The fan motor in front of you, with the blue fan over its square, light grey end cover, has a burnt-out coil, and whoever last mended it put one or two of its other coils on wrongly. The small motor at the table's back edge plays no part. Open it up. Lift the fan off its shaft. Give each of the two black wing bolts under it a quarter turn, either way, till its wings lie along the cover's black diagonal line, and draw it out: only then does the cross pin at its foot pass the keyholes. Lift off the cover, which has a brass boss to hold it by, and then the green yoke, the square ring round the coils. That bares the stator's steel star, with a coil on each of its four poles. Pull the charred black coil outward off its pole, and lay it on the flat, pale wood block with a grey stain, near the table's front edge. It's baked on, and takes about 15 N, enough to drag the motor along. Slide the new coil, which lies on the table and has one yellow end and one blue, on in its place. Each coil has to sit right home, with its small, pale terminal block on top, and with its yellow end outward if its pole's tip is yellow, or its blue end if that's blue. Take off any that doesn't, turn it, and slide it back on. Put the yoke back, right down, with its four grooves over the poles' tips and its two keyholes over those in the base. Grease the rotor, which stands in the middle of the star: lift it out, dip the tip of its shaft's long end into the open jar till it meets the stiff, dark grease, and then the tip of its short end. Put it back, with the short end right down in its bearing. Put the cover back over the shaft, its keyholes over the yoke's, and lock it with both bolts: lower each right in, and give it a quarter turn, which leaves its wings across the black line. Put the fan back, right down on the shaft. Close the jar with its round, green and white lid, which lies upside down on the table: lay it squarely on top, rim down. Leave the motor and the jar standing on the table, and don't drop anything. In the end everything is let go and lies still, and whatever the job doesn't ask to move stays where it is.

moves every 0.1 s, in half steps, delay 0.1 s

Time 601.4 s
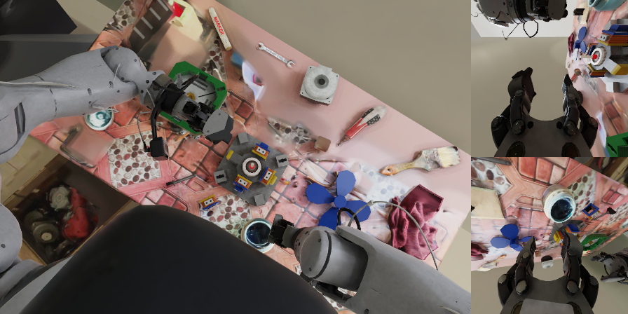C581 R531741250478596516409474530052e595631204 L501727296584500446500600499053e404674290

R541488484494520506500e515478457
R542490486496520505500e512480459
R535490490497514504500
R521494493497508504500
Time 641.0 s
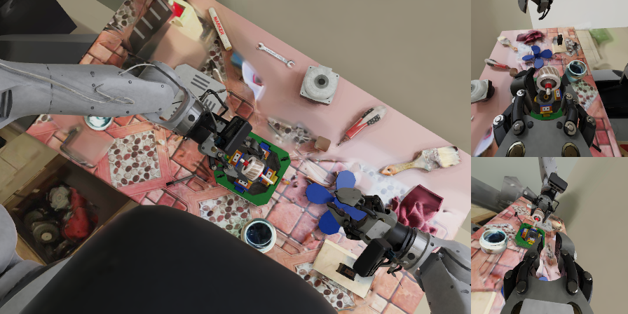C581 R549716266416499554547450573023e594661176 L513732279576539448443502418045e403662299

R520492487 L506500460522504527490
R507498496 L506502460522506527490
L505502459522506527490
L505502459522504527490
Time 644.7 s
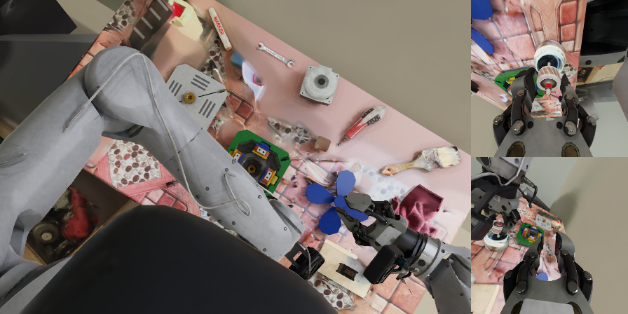C581 R551715264416499554547450573023e595659174 L516747247501600499433499426045e461655298

L498510505
L500506504
L500506504
L500504504
L500504504
L498504505
L498504505
L500504504
L500504504
L498504505
L498504505
L500504504
L500504504
L498504505
L498478505
L500452504
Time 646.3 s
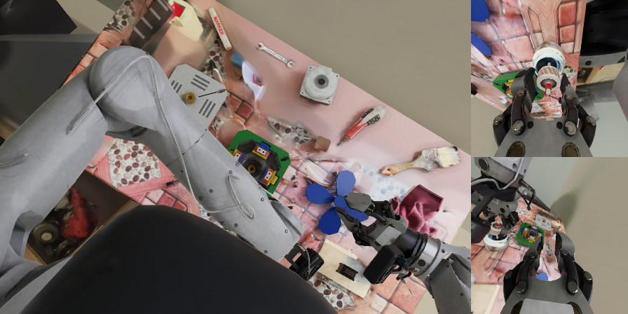C581 R551715264416499554547450573023e595659174 L515747247500600500433500426045e462653299

L508450502492498493490
L513460502481498486490
L508476507473498483490
L510486506472496481490
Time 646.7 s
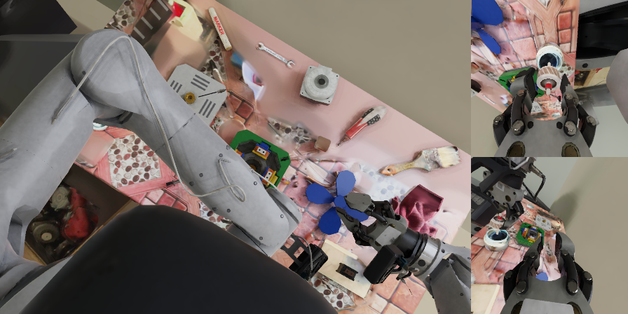C581 R551715264416499554547450573023e595659174 L518738247509599487433496426045e455651303

L509492509470494482490
L509492504469496481490
L510490506469496481490
L509490504470496482490
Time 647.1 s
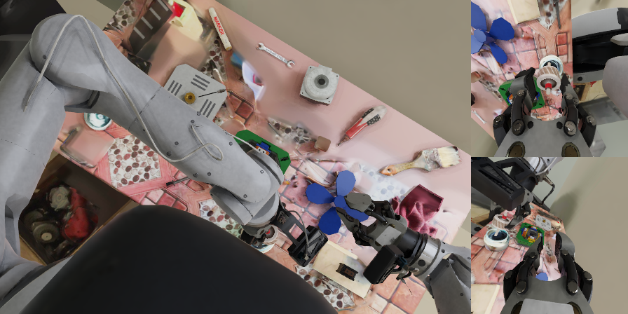C581 R551715264416499554547450573023e595659174 L520736248523591465434488426045e442652307

L511492508472494481490
L512494509472494481490
R502508483511502496500 L509494509470496482490
R502516467522502490500 L510494510470496482490
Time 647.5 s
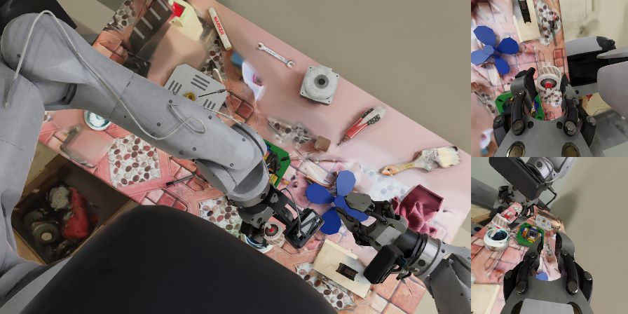C581 R551715264416498555547446570023e595660173 L523734248536576446433481428045e433655307

R499528448527502487500 L511496512470494482490
R501530443532504487500 L512496509470494482490
R501534440532504487500 L511496508470496482490
R500534441533504486500 L511494508470496482490e484538479
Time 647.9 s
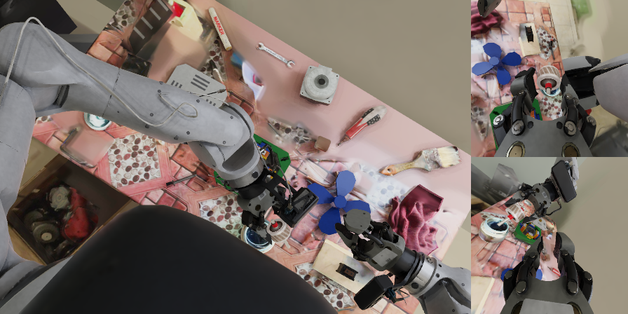C581 R551720253417494555541426553023e593662169 L526731249547556432431475432045e427660305

R500534441533504484500 L512494509470494482490e487540477
R500534441533504484500 L511494508470494482490
R499532444531504485500 L510496506470496482490
R494532448529502486500 L514494504470496482490
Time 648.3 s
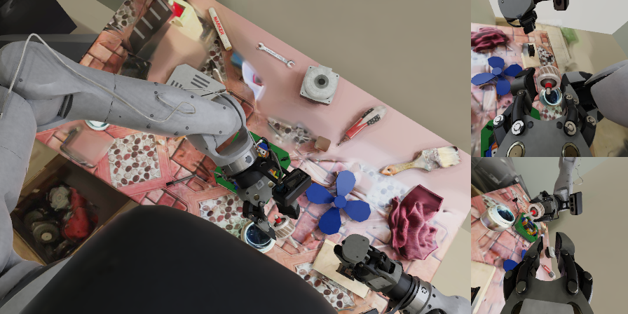C581 R552726242418489556532410531023e591665166 L528729250555532423429470436045e427666301

R493518470517500493500 L509500504481498490490
R479508495506500499500e488516491 L506500503484498491490e522508495
R468502508508500498500e489514492 L508494502480498488490e528506494
R465500510509502500500 L505500502484500491490
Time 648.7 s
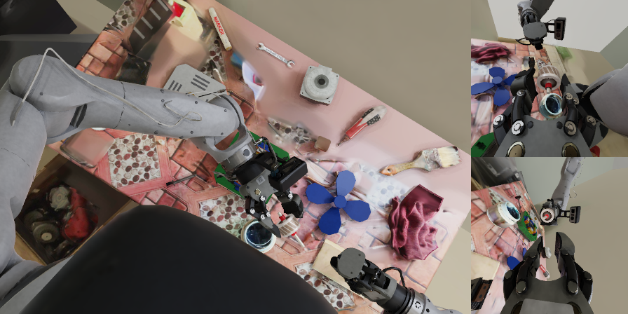C581 R549728239417488555528406521023e590668164 L530728251559515421427467440045e430671298

R471498509 L505500502487498493490
R478498510 L503500501490498494490
R482498508 L503500501493500495490e522494502
R483498507 L503500501494500497490e526488506
